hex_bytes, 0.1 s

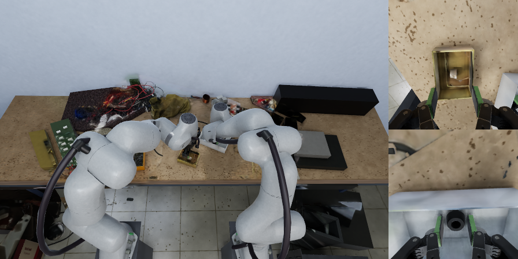R 142 1241 712, -1 100 0, 91 0 -42, 42. L -18 1163 592, -1 100 2, 34 -1 94, 59. Camera 1262, 1 84 54, 100 -1 0

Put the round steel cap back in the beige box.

80280277F80080080087E8127C97C0800800800000
